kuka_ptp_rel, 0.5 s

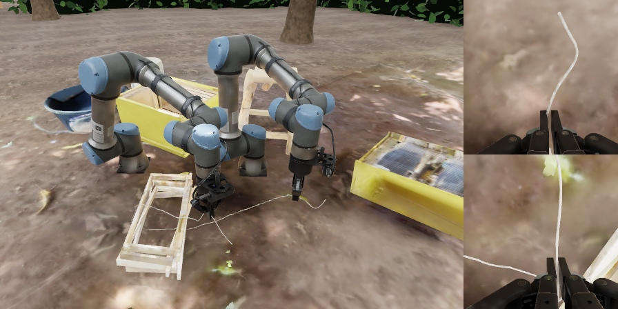R joints -38 -116 -83 -71 90 18, 513 130 162, 2 0 -100, 55 -84 1, 6. L joints -60 -89 -108 -74 90 -47, 470 418 206, 0 -1 -100, 97 -25 0, 5. Camera 1219 207 854, -84 -1 -54, -1 100 0

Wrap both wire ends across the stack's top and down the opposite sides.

R: PTP_REL {A1 -0.71, A2 -11.56, A3 10.72, A4 -14.07, A5 0.47, A6 -15.81}
R: GRIP(0.0)
L: PTP_REL {A1 -0.77, A2 0.88, A3 0.15, A4 -0.19, A5 0.56, A6 0.07}
L: GRIP(0.1)
